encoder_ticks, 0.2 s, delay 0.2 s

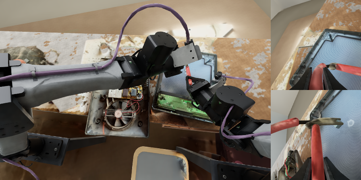R joints 39 94 22 48 16 70, 330 -194 93, 86 34 -39, -15 -55 -82, 14. L joints -56 135 105 8 -4 26, 388 -150 160, 58 -72 -38, -80 -42 -43, 13. Camera 103 -27 513, 36 11 -93, 12 -99 -7
2492,3114,2299,2592,2231,2841,14,1411,3587,3245,2136,1997,2340,13

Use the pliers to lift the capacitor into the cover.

2495,3181,2284,2678,2219,2836,0,1413,3607,3210,2186,1994,2341,0
